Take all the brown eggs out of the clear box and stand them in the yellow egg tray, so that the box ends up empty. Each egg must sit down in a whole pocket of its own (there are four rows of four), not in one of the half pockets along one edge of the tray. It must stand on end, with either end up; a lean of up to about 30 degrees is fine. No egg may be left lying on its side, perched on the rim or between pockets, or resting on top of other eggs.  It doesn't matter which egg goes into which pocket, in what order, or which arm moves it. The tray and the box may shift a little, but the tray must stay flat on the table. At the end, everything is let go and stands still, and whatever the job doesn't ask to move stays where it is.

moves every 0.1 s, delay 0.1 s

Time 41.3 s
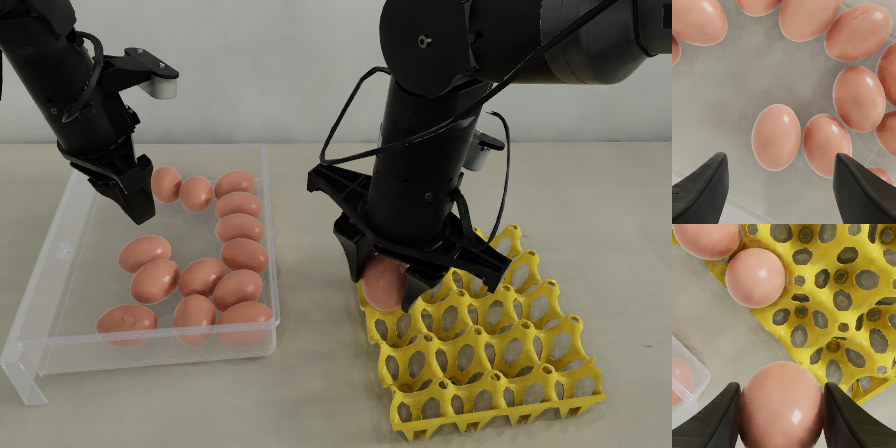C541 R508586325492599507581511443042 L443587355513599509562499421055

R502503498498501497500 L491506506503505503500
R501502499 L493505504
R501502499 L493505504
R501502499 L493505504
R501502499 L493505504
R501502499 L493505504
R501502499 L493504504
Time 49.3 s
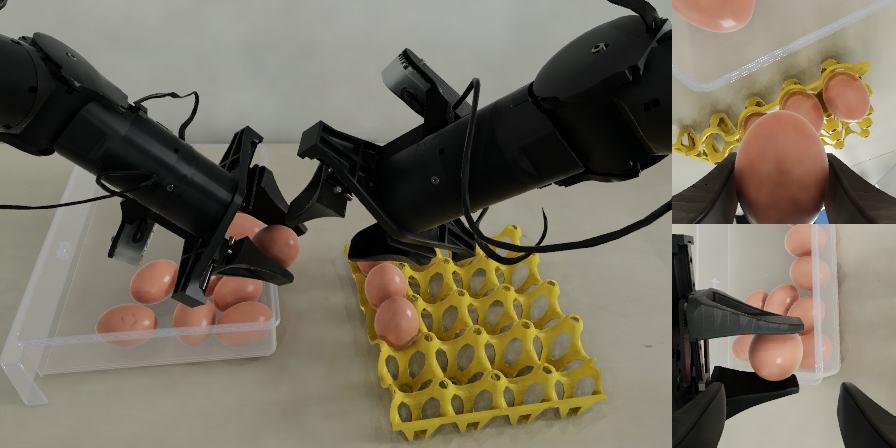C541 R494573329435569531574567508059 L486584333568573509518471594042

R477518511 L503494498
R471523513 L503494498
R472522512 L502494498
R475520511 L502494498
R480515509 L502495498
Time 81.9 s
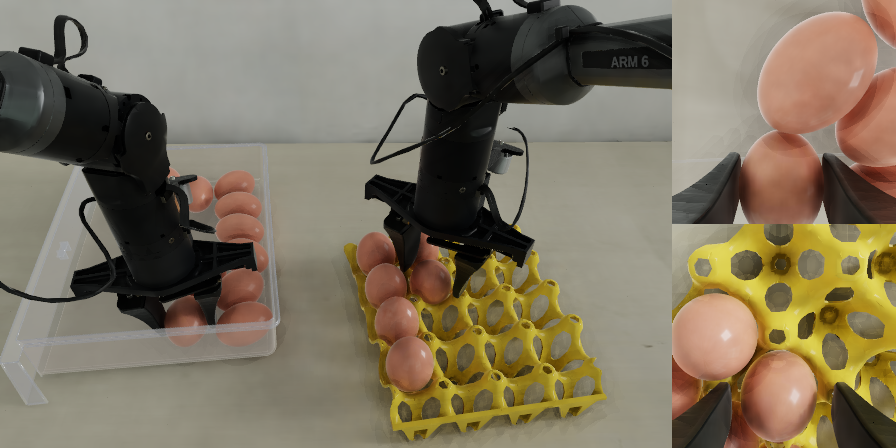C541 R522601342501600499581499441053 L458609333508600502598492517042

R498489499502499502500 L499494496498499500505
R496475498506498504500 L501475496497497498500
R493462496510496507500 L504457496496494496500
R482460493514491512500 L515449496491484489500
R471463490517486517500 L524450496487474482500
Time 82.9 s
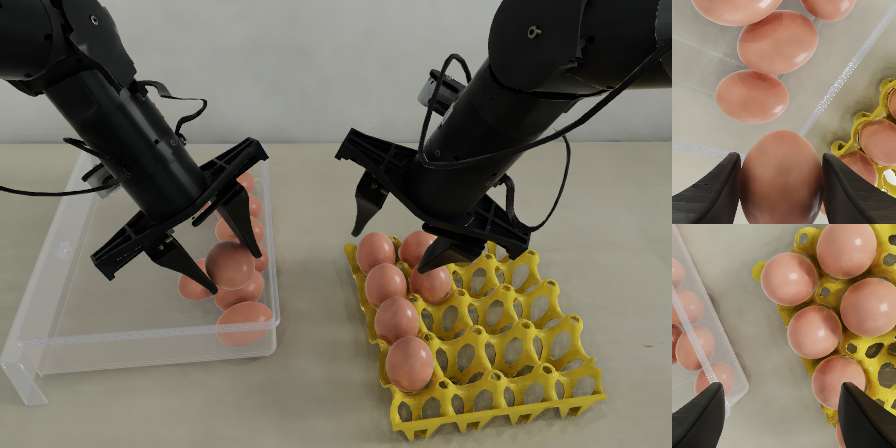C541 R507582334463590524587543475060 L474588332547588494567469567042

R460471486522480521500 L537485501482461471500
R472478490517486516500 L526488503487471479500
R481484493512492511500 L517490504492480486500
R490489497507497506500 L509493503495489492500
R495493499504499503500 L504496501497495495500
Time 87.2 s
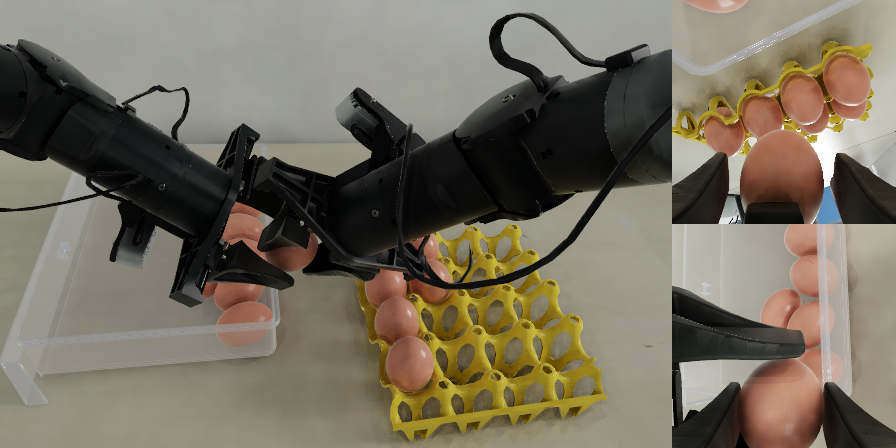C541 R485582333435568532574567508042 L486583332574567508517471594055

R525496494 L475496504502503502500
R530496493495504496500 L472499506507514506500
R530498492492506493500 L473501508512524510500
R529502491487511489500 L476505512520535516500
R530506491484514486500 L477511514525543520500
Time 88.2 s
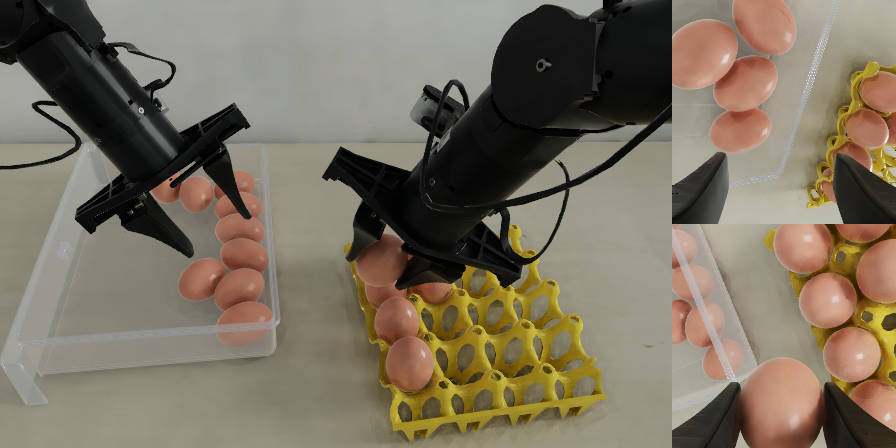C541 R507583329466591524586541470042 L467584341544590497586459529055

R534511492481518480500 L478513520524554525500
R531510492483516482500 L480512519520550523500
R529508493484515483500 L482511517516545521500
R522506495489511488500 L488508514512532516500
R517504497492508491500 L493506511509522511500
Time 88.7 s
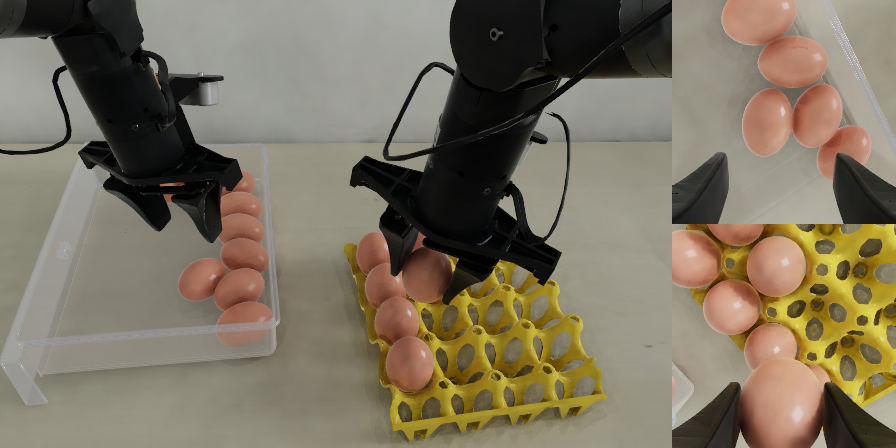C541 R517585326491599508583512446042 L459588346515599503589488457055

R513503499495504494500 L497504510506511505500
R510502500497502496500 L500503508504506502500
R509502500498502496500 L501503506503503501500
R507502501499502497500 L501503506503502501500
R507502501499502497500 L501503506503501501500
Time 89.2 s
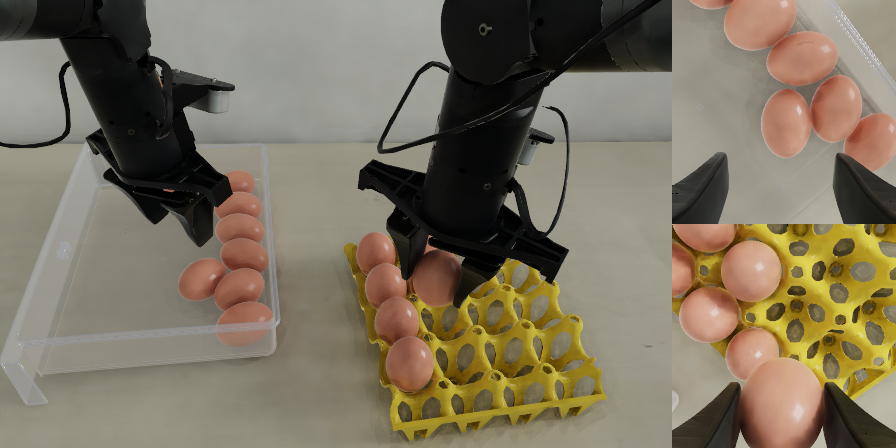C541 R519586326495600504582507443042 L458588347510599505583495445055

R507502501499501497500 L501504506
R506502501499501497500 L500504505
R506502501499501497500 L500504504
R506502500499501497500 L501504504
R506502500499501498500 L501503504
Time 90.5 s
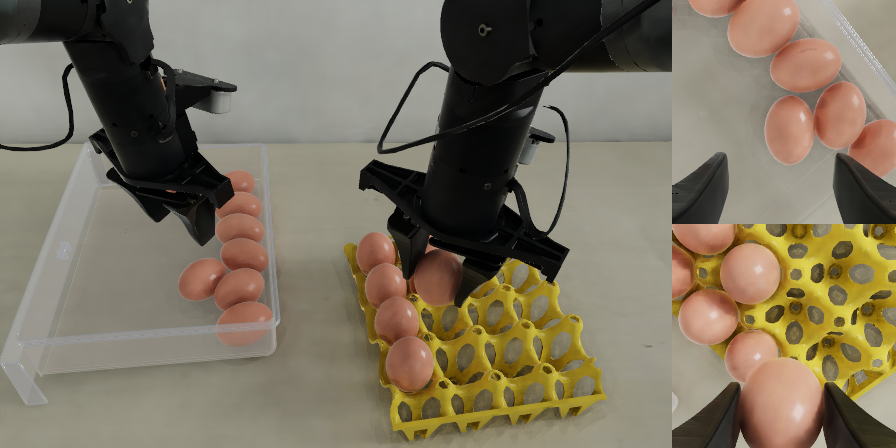C541 R519586326495600504582506443042 L458589348509599507583496444055

R506502500499501498500
R506502500
R506502500499501498500
R508504502498501497500 L500507500498500501500
R509507504498501497500 L500514500496501501500
R512513509497501497500 L500522500493501502500
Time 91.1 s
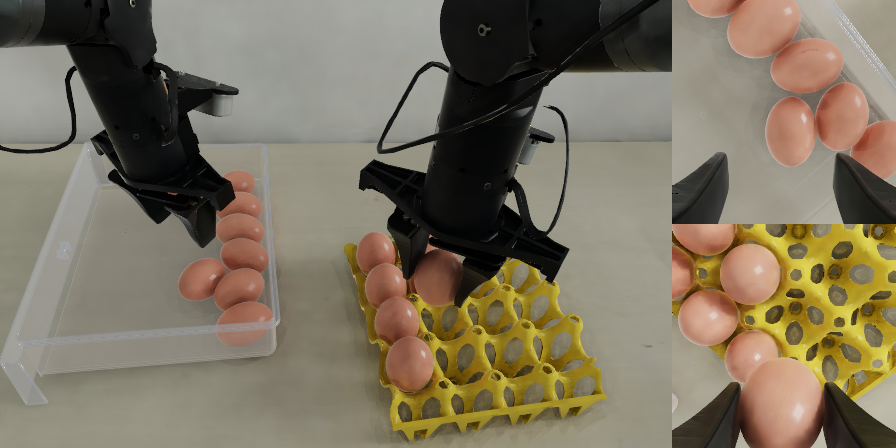C541 R519586326496600504582506443042 L458590348509599507583497444055

R515518513497501496500 L501525500492501502500
R514522513497500496500 L500526499492501502500
R511524510497500497500 L500527497492501502500
R508524506498500497500 L500525498495501502500
R506523505 L500523498497501501500
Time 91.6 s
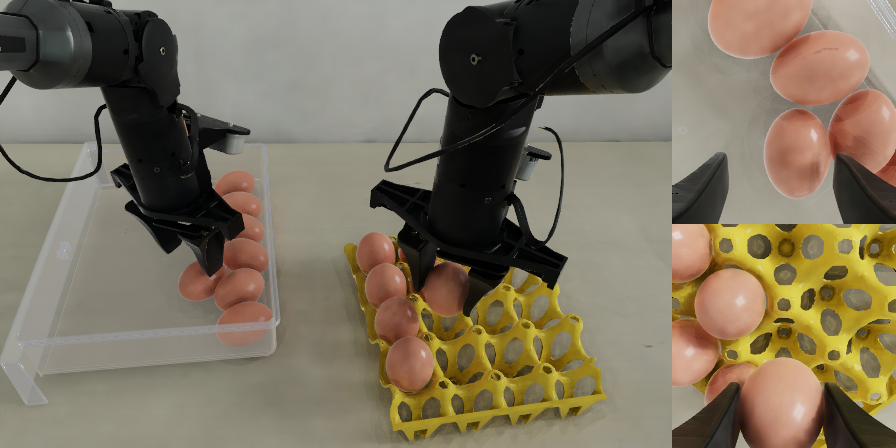C541 R522593329499600500582501442042 L458601349506600498583494444055

R505520503 L501518499
R506518501 L500515500
R506515501 L499513499
R506513500 L500510499
R506509500499500498514 L500506499499500500495
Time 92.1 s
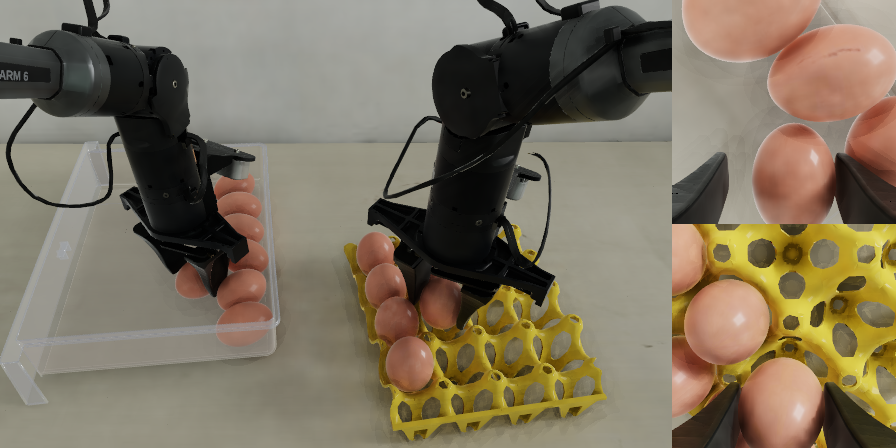C541 R522599330499600500582501442042 L458608349505600496582493444055

R506507500499500498511 L500503499499500500495
R507505499499501498505 L500502498500500500490
R506505499 L500501499500500500490
R506505499 L500500499500500500490
R507505499 L499499499500500500490
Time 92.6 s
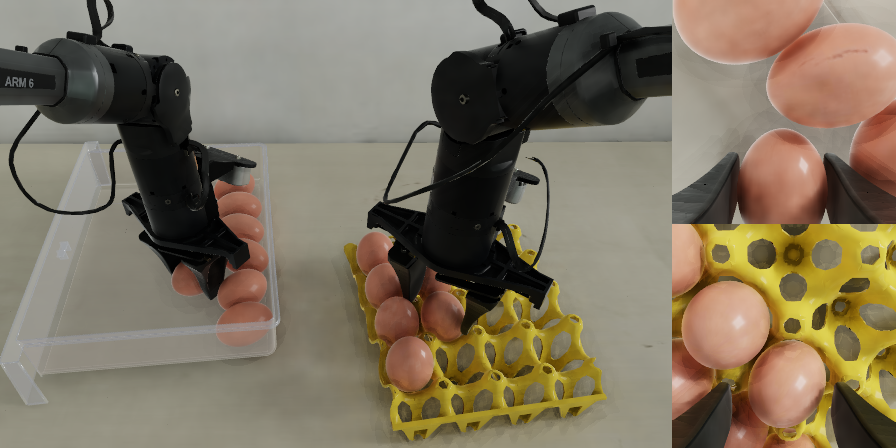C541 R522600330499600500582501442053 L458610349505600496582493444042

R506505499 L499499499499500500490
R507505499 L499499499499500500495
R506505499 L499499499499500500495
R506499499 L499493499500500499495
R506493499 L499486499501500499505
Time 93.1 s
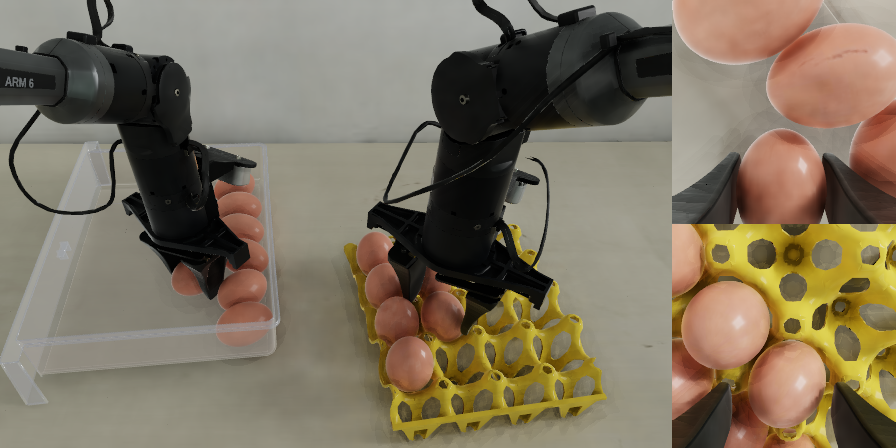C541 R522600330498600500582501442053 L458610349505600496582493444041

R505479499500500499500 L501469498502497497500
R502465500502499501500 L503451496503493496500
R495463500506495505500 L510446491500481491500
R489468499509491508500 L516449487497470486500
R481476498512488512508 L522464482489459481500
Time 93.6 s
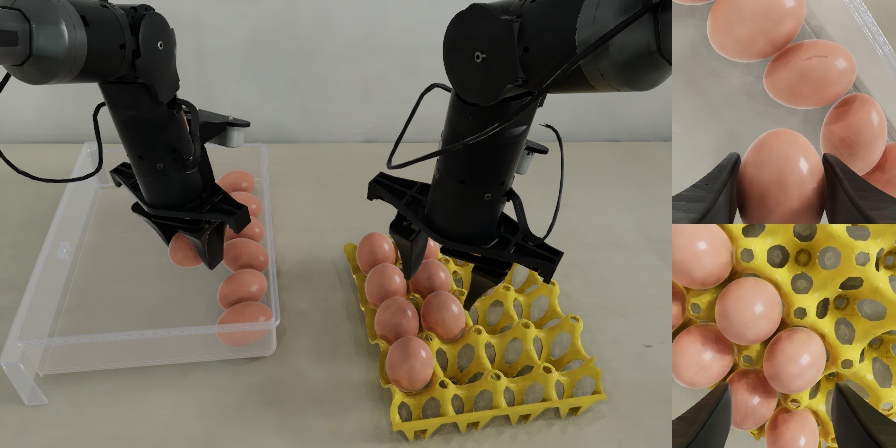C541 R521591331495600505583507445053 L461597349511599501587491452042

R475482497514486515508 L525476479483452478500
R471483498516484516500 L527484478476449477500
R469482499517484517500 L529485478473448477500
R469481500517484517500 L529484479469450478500
R469481500518484518500 L530482480467451478500
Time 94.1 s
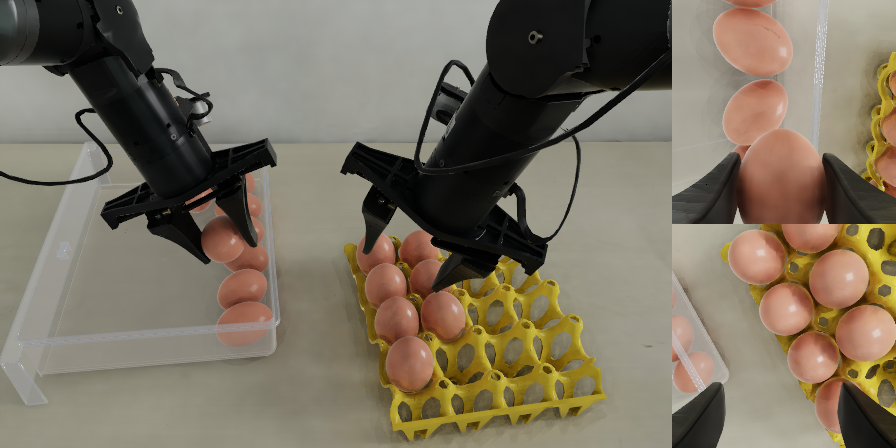C541 R512583330473594519588532465060 L470590342537593495593464513042

R470481499518484517500 L530482481469451477500
R470481499518484517500 L530482481471451478500
R473482499516486516500 L527483486476454480500
R476483500515487514500 L524483492480457482500
R483488500511491510500 L517485496486469487500
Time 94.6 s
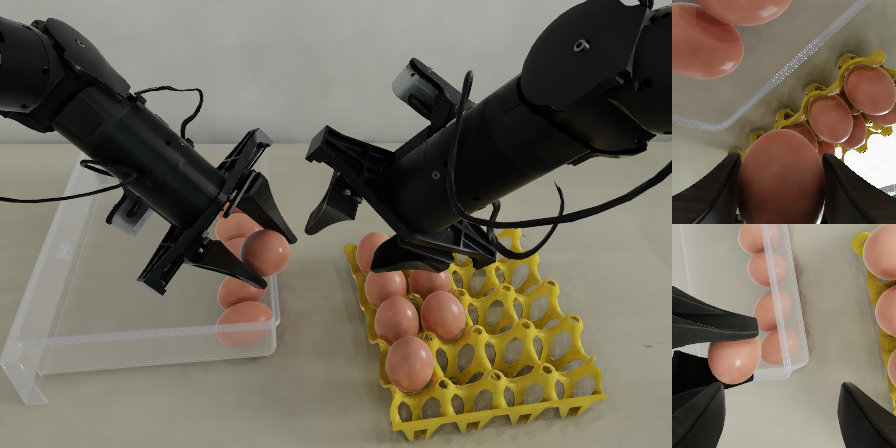C541 R497575329443576530579561497060 L483586333567574497542465584042

R490492500508494506500 L513487497491480491500
R496495500504497503500 L508490499496490494500
R499498500 L504491500499495496500
L502492500500497497500
L502493499
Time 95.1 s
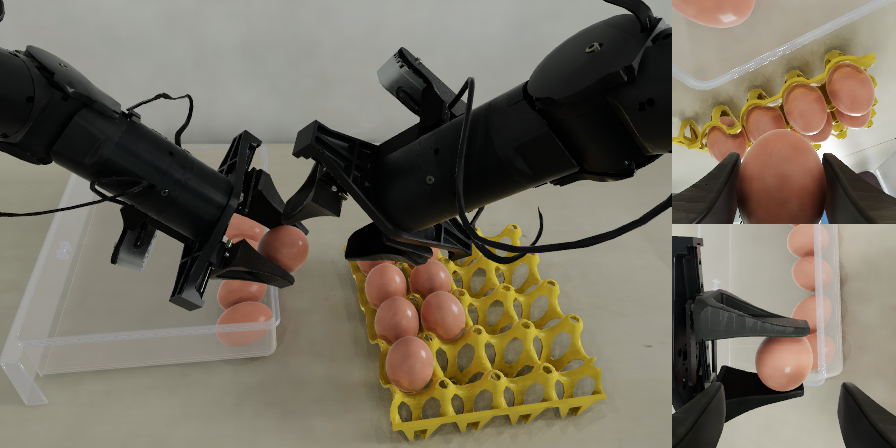C541 R493573329435569532574567508060 L486585332572569507519471594042

L502493499
L502493499
L502493499
L502493499
L502493499
L502493499
L502493499
L502494499
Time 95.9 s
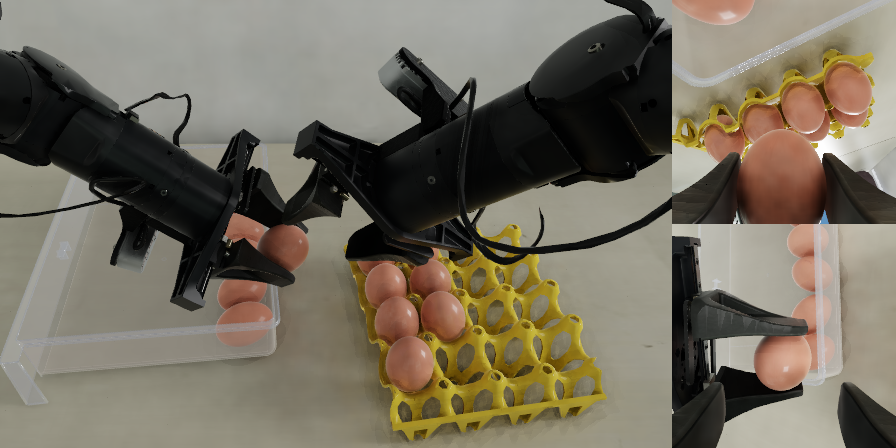C541 R493573329435569532574567509060 L486584333573568508517471594042

L501496499
L500498499
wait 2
R495505503
R489510506
R483515510
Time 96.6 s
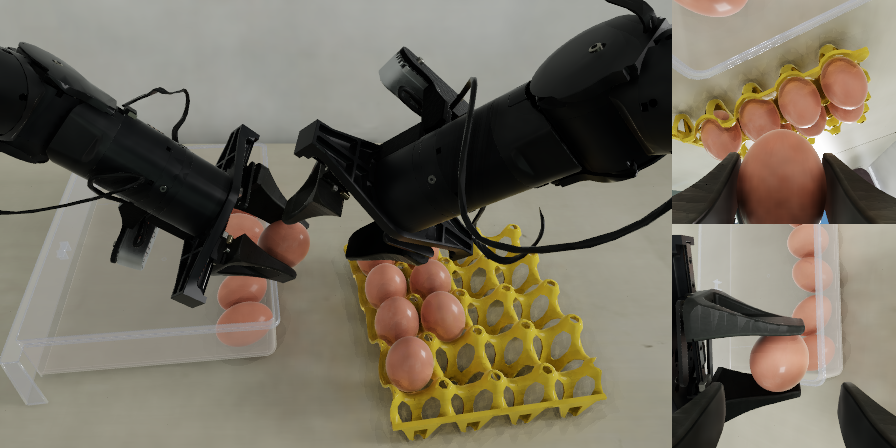C541 R493573329434569532574567508060 L486583333573567509516470594042

R478519514
R477518512
R479516511
R484512509
R487509507
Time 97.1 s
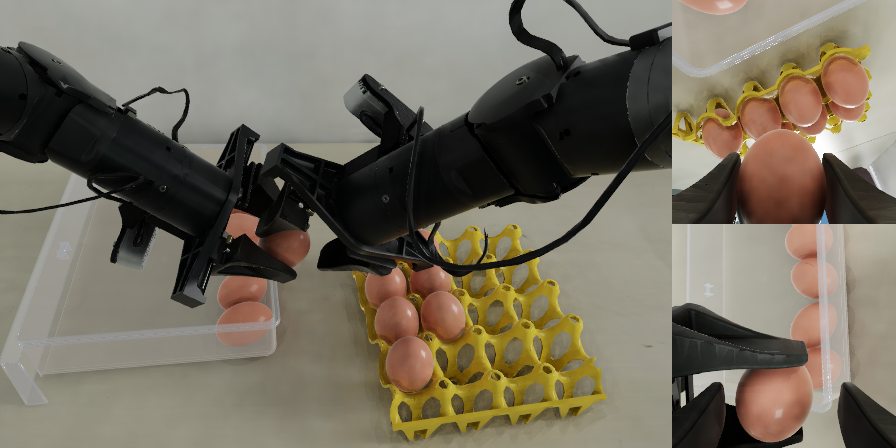C541 R487579333435569532574567508060 L487583332574567508517470594042

R491505505501500500495
R494503503501500500495
R495502502500500500490
R496501502500500500490
R496501502500500500490
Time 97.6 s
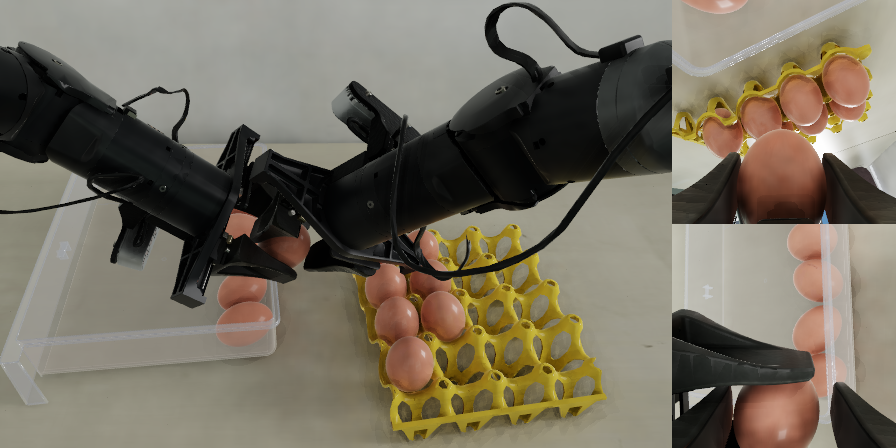C541 R485581334435569532574567508050 L487583332574567508517470594042

R496502501500499500490
R496502501500500500490
R497503501500500500490
R497503502500500500495
R497503502500500500495
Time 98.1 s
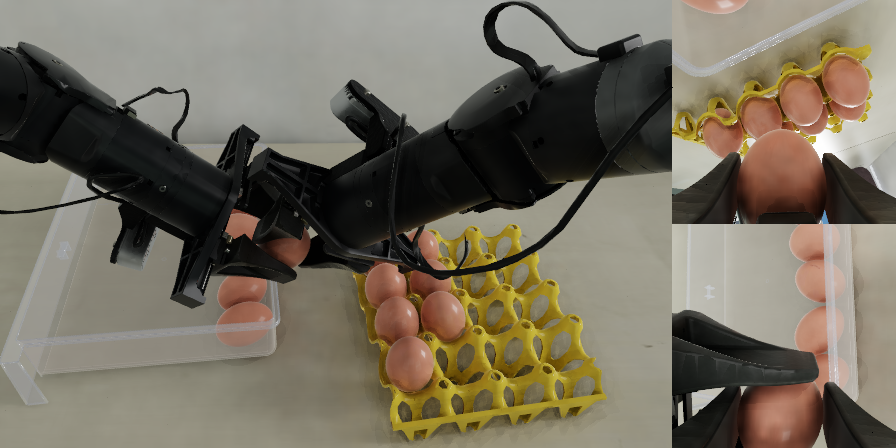C541 R484581334434568532574567508042 L487583332574567508517470594042

R497503501500500500495 L500500500500500500515
R497503501500500500505 L499499500500500500515
R501502500 L496498501500500501508
R505502499 L492498501
R515500496499500498500 L483497503501502501500
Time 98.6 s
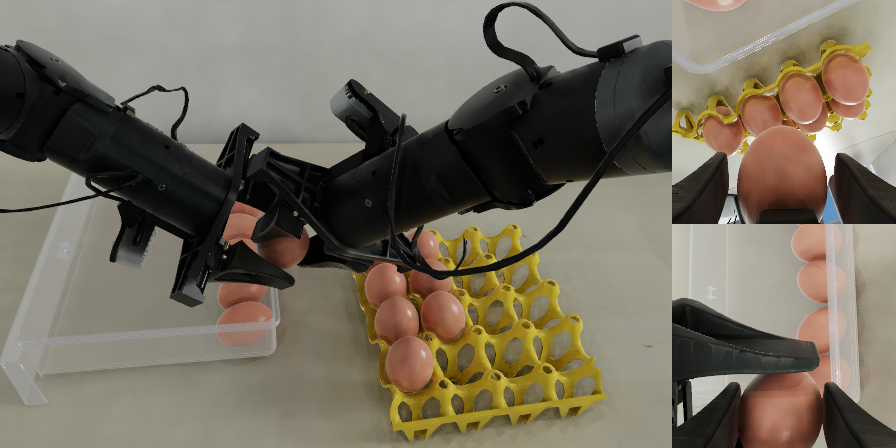C541 R484581334434568532574567508042 L486582332574567508517470594055

R524497493 L474497505502504502500
R528496490496504495500 L473499507508514506500
R529499486492506492500 L477501509514524509500
R528503482487510488500 L483506510521537513500
R530507480484513485500 L486513511525546517500
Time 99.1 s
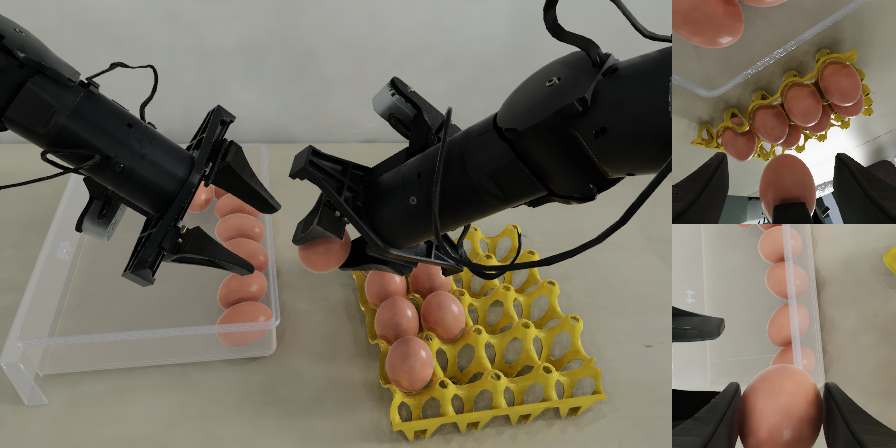C541 R493580332439572533577564502042 L479580334572569504528465589055

R532510479482515482500 L487516511530551520500
R532509479481516481500 L488517512534552521500
R531506480482516480500 L490517512534554521500
R531505481483517480500 L490517514533555521500
R532505481483517480500 L489517515530556522500
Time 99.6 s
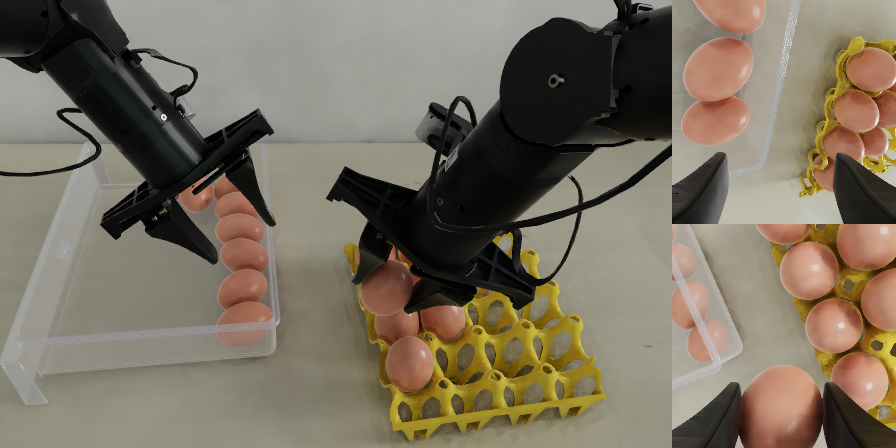C541 R507584323465591522587541472042 L474584338551586494583454532055

R532505481483517480500 L488516516528557522500
R529506482484515482500 L489514516523552520500
R527507484485514483500 L491513515520547518500
R519506489489510487500 L493510512514533513500
R513505493492507490500 L496508510511522509500
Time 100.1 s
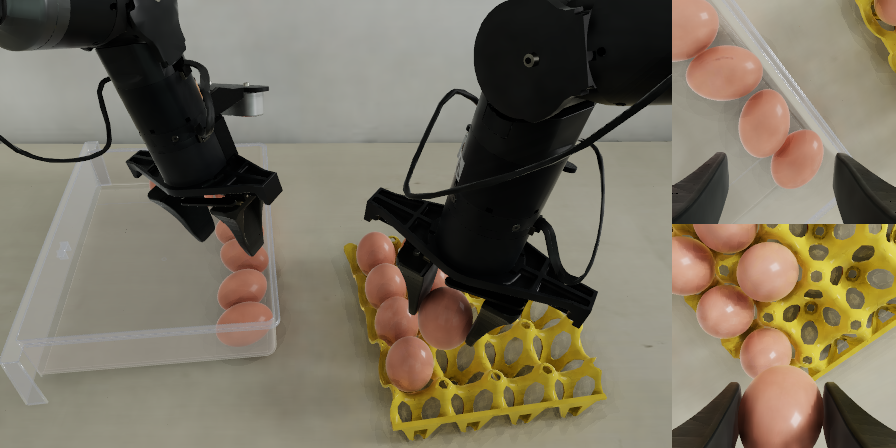C541 R520585315493600504583508446042 L470589343520598499583482447055

R507503497496503494500 L498505509507511505500
R504502499498501496500 L499504508505506503500
R503502501 L499504506503503502500
R502502501 L500504506503502501500
R502502501 L501504506
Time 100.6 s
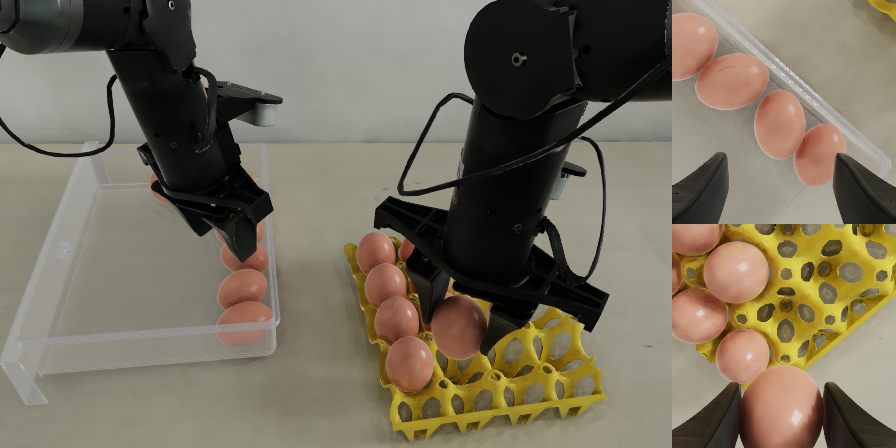C541 R522586314497600500582502442042 L469589344515599502575490435055

R502502501 L501504505
R502502501 L500504505
R502502501 L500504505
R501501501 L500504505
L500504504
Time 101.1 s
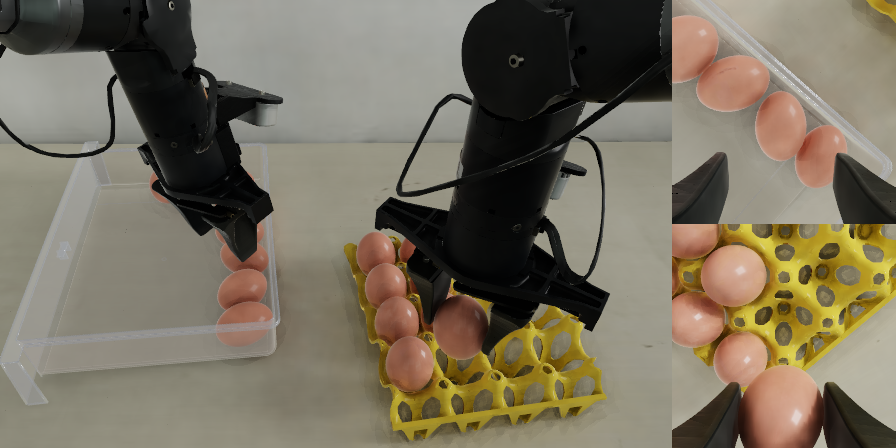C541 R522586314499600500582501442042 L469589344515599502575490435055

L500504504
L500504505
L500503505
L500503505
R502503502 L501509505500501502500
R503505505 L501516505497502503500
R506511510 L502524505496502503500
R510516515 L503529504495502503500
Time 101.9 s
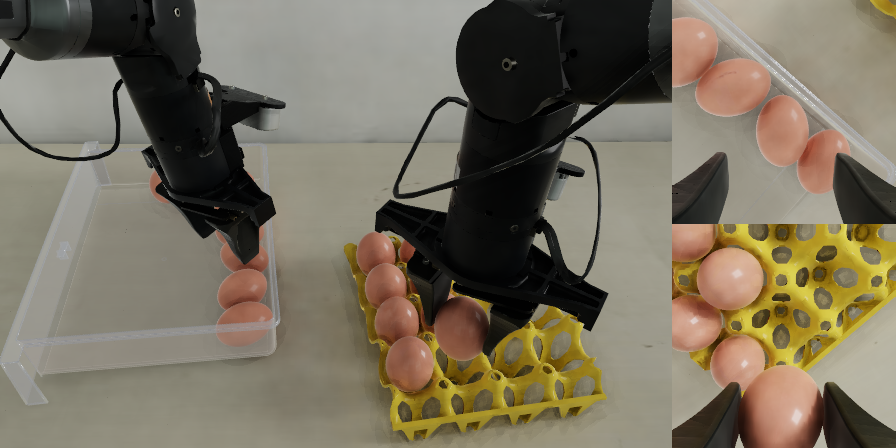C541 R523587314500600499581499442042 L470591344515599502575490435055

R509520515 L502531503495502503500
R506523513 L502531503496503503500
R503524507 L501528503496502503500
R503525504 L501526503497502503500
R502521502 L501522503498502502500
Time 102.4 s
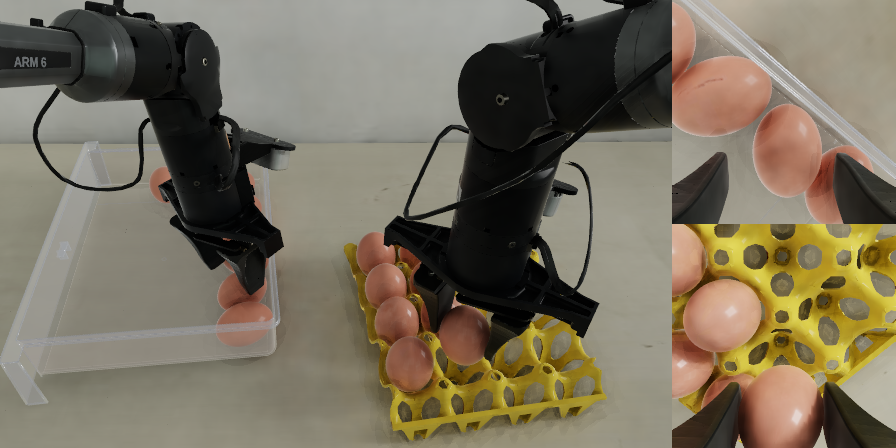C541 R525595318501600498581498442042 L470603344512599492575486435055

R502517502 L501519503
R502513502 L500515504
R502511501 L501512505
R502507501501499501514 L501509505501501501495
R502505501501500501511 L501507505501501501495
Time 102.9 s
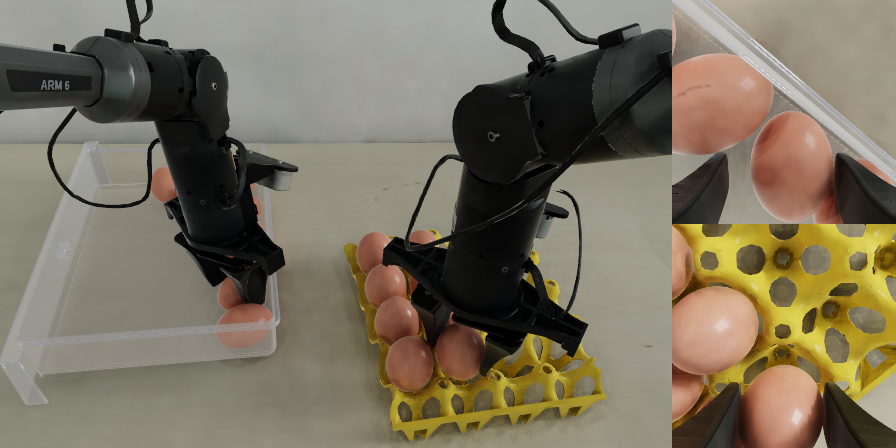C541 R525600318501600499581499442042 L470608344511599489574485435055

R502503501501500500505 L501506505502501500490
R502503501 L501505505502501500490
R502503500 L501504505502501500490
R502503500 L501504505502501500490
R501503500 L501504504502501501495
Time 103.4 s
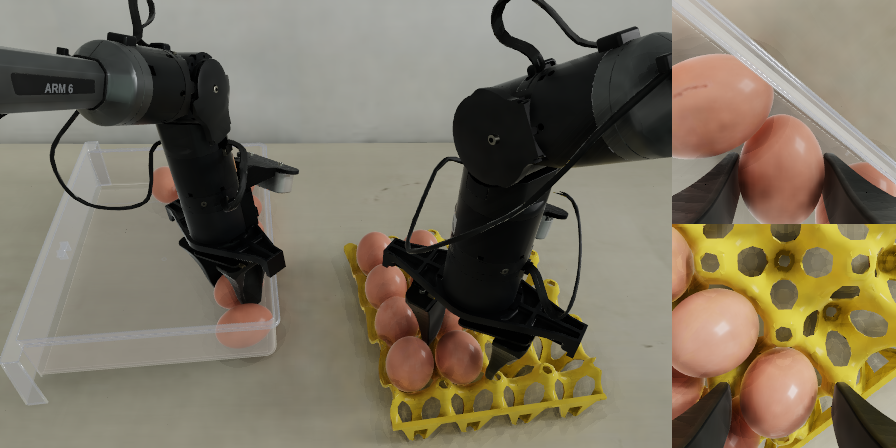C541 R525600319501600499582499442053 L470609344510599489574485435042

R501503500 L501504504502501501495
R502497500 L501498505503501500495
R502491500 L501492504504501500505
R499477500501499502500 L502474503505497498500
R497463502503498503500 L503457503507493496500
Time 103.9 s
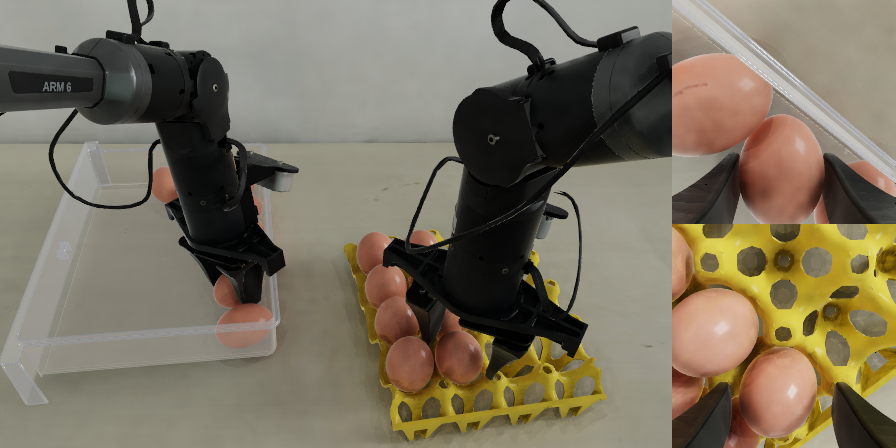C541 R525600319501600499582499442053 L470607344511599489574485434042

R489462505507494507500 L507452500503480491500
R483467506510491511500 L510455496499468488500
R474474508513487515507 L513470490489457485500
R468477510516485518507 L513482488481450483500
R465479511518484520500 L515489488475447482500
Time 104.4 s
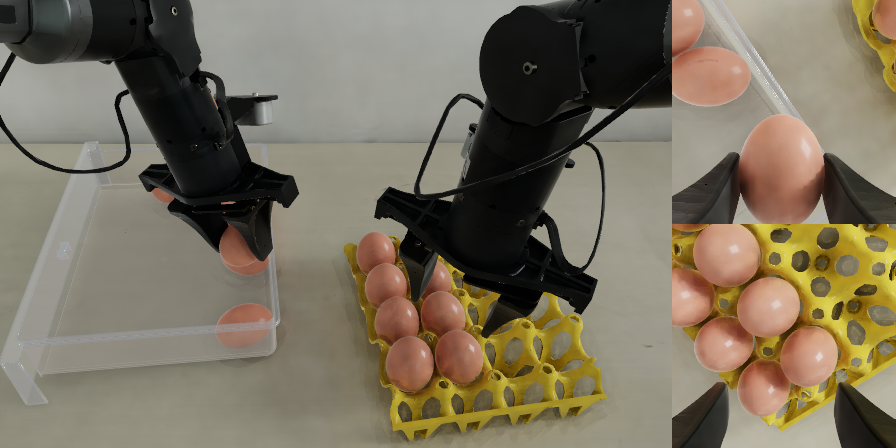C541 R521587321490599509587513452057 L474590342527596496590473465042

R464480511519484520500 L516491488471446482500
R464479511519484520500 L517490488468447482500
R464477512519484520500 L517489488467449483500
R465476512519484520500 L517488490469449483500
R466476513520484520500 L516489492471447483500
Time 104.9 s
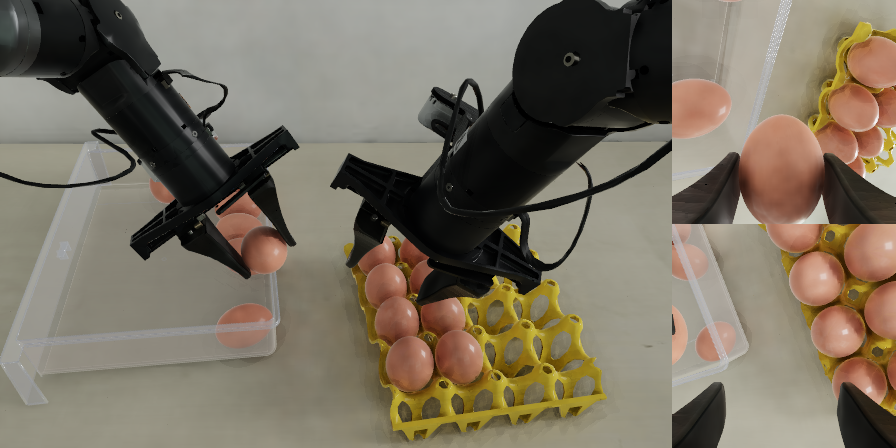C541 R506581325460589524587545479059 L481587335556582488576456547042

R471478513519487518500 L515490496475450485500
R476479513517489516500 L513491499479454487500
R485484511513493511500 L508494502486467491500
R492490509509497507500 L505496503491478494500
R499497507505500503500 L502498505496489497500
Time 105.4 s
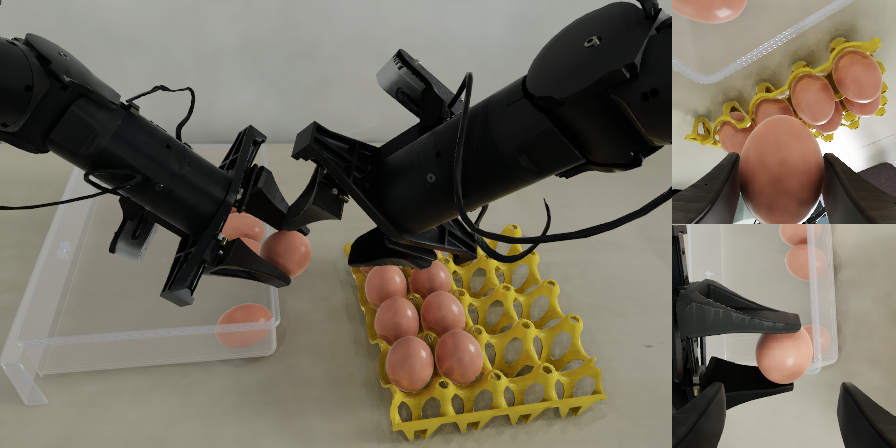C541 R494573327436572529576565506059 L486583331573569502527469591042

R503501506502502501500 L501499504499494499500
R504502505 L500500503
R505502505 L500501503
R505502504 L500501503
R505502505 L500502503
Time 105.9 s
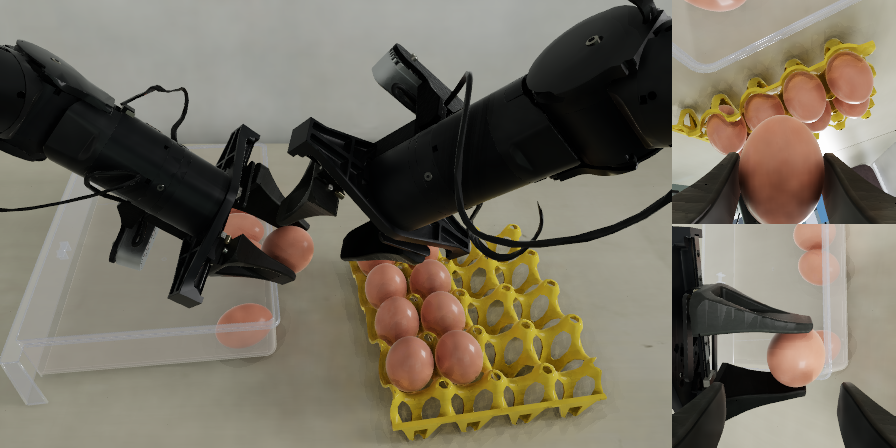C541 R492572328434569530574567510059 L487583332574567507518471594042

R505502505 L500501503
R505502505 L500501503
R504502504 L500501502
R504502504 L500501502
R504502504 L500502503
R503501503 L500502503
R503501503 L500501503
R503502503 L500502503
R503501503 L500501503
R503501503 L500502503
R503501503 L500502503
R503501503 L500502503
R503501503 L500501503
R503501502 L500502503
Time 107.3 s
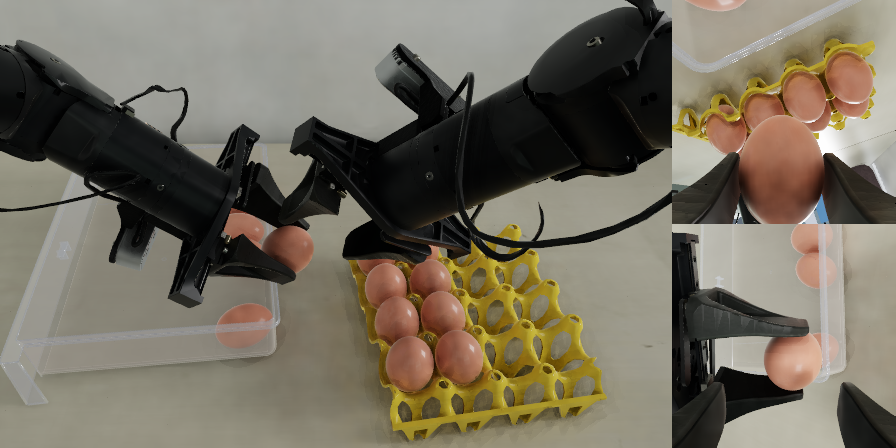C541 R493572328434569531574567509059 L487583332574567507517471594042

R502501502 L500501502
R502501502
R502501502
R502501502
R502501502
R502501502
R502501501
